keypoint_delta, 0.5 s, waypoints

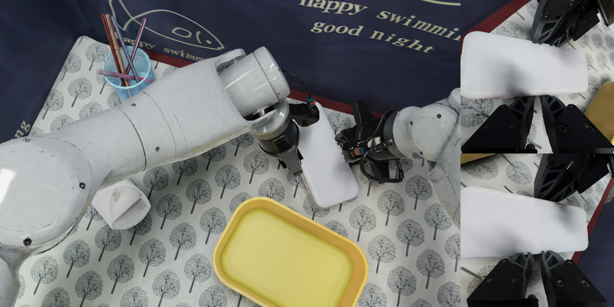R 214 743 244, -38 91 17, -31 -30 90, 10. L 116 741 217, 38 91 -16, 32 -29 -90, 8. Camera 757, -1 95 30, 100 1 0

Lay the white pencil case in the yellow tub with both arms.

R491463495498499501500502493 L507464500500500501500499501
